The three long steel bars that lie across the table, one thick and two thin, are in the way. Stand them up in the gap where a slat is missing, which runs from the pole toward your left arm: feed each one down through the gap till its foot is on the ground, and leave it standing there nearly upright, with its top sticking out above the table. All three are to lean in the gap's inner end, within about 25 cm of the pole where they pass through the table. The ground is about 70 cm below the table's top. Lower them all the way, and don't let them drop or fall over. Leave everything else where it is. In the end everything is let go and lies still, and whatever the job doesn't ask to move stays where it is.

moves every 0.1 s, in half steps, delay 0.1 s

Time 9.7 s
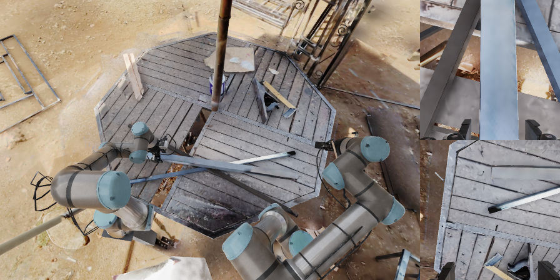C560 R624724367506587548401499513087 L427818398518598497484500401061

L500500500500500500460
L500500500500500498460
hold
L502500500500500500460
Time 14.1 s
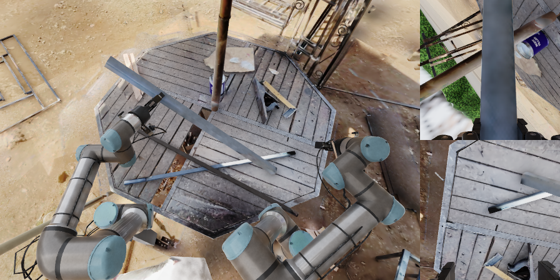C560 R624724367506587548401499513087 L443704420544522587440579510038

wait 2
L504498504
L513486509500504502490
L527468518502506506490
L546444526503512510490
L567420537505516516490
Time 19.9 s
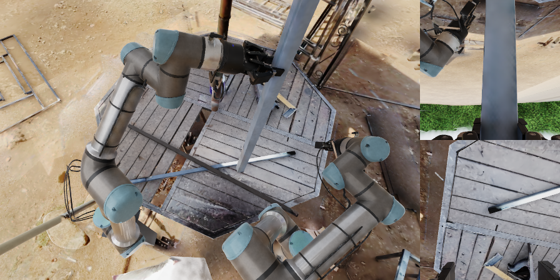C560 R624724367506587548401499513087 L546615371594531514486499599038

hold
hold
hold
hold
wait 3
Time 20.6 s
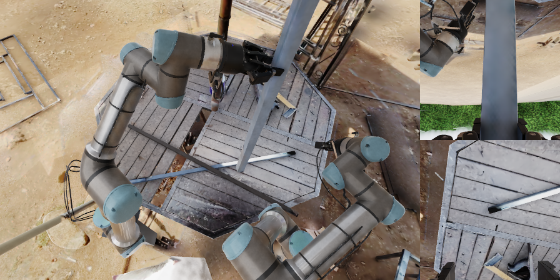C560 R624724367506587548401499513087 L545615371594531514486499599038

hold
L492502521498492500490
L468510581498476502490
L427520662498450504490
L369528749496420506490
L381526718498430506490
L328530762496412504490
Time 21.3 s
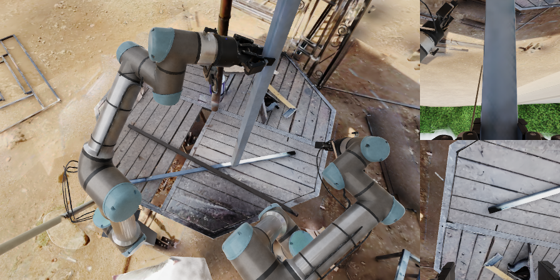C560 R624724367506587548401499513087 L539618387590533530469500595038

L363520693498434502490
L309524728498416502490
L349516670498436502490
L297520697498420502490
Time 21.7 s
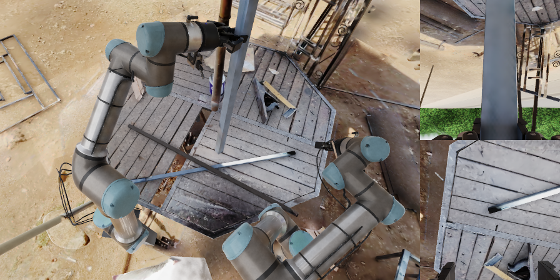C560 R624724367506587548401499513087 L520621414575534556440500580038

L339514645500440500490
L302514656500430500490
L293512643502430500490
L313510621502438500490
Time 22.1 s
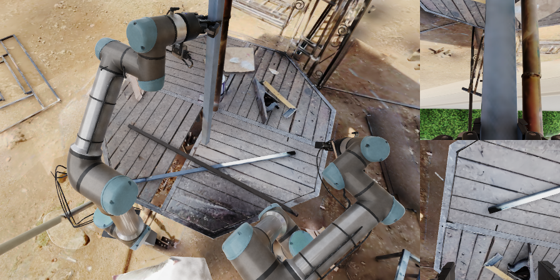C560 R624724367506587548401499513087 L499623435556535575420500560038

L360506585502454500490
L412504549500470500490
L452500526500484498490
L475500512500492500490
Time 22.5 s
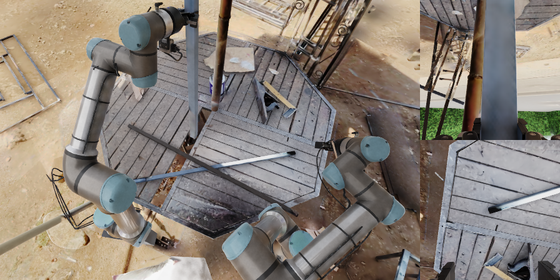C560 R624724367506587548401499513087 L481624446539535585409500542038

L486498505
L492498503
L494498500
hold
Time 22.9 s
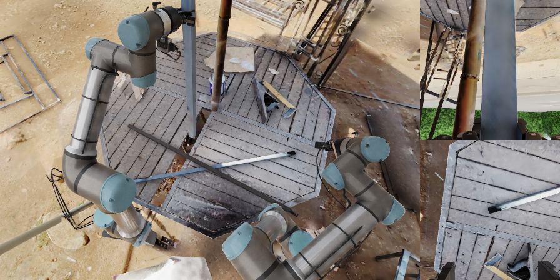C560 R624724367506587548401499513087 L479624448537535586408500539038

hold
hold
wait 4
L505516510
L509560533494500500490
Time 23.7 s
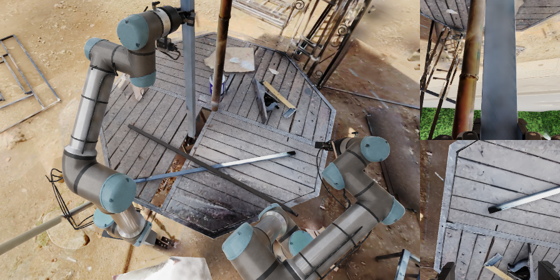C560 R624724367506587548401499513087 L478624448537535586408500539038

L515622565490500501490
L516694595484500503490
L513764613478500504490
L509724592482500503490
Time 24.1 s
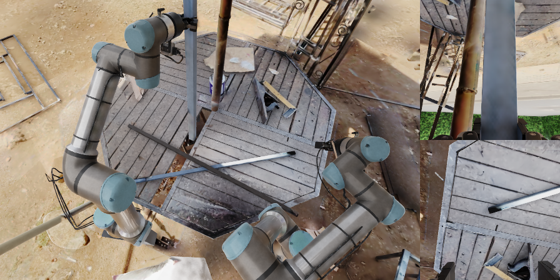C560 R624724367506587548401499513087 L480637454537538585408500539038

L503758586480500504490
L494778575478500504490
L492726555482500503490
L488736545482500503490
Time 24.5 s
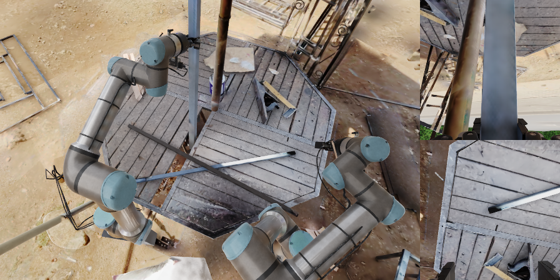C560 R624724367506587548401499513087 L481667465536546581408502540038

L484718529484500501490
L484684521486500501490
L487634513490500501490
L491582507494500500490
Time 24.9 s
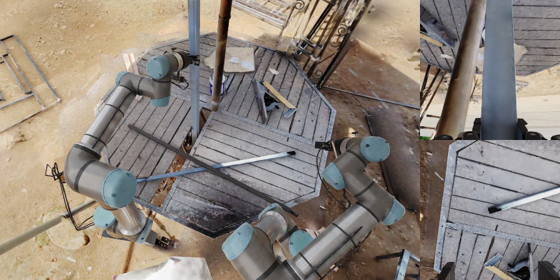C560 R624724367506587548401499513087 L479693469536551578408504539038

L494544504
L498522504
L498512502
L500506502
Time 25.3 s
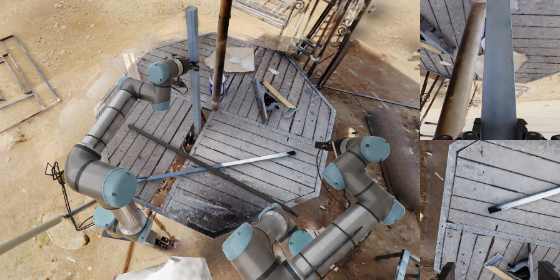C560 R624724367506587548401499513087 L478700469536553577408505539038

L500504502
hold
hold
hold
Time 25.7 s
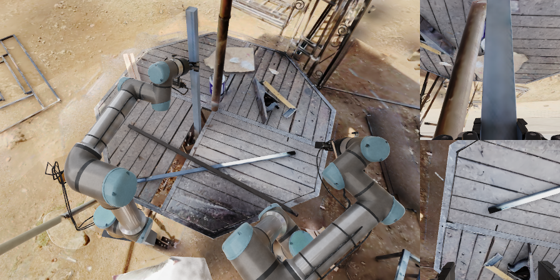C560 R624724367506587548401499513087 L478701470536553577408505539038

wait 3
L502508506
L508536519
L515580541
L525636562
L532694580
L537744585498500498490
